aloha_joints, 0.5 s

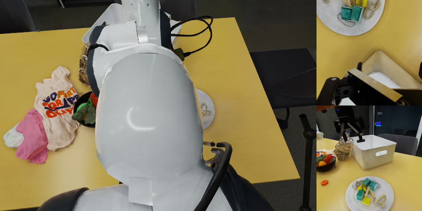R joints -4 -21 -4 -140 -8 128 -9, 462 -85 228, 13 -12 -98, -7 99 -13, 87. Camera -7 -8 820, 47 -9 -88, -19 -98 0
[-0.065, -0.360, -0.077, -2.441, -0.140, 2.240, -0.151, 1.00]

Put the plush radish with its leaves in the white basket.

[-0.020, -0.295, 0.083, -2.335, -0.053, 2.119, 0.244, 1.00]
